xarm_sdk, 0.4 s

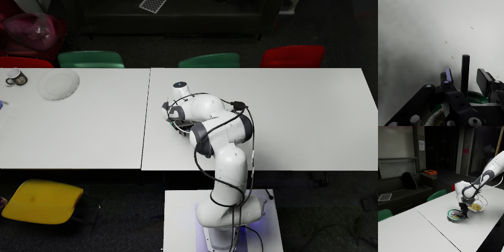R 485 177 69, -31 -5 -95, -15 99 0, 39. Camera -123 156 1364, 45 0 -89, -1 -100 0
arm.set_servo_cartesian([484.9, 177.2, 68.6, 179.9, -18.2, -171.0])
arm.set_gripper_position(379)

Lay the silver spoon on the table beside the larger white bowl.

arm.set_servo_cartesian([485.8, 176.8, 68.2, 179.9, -17.8, -171.1])
arm.set_gripper_position(0)
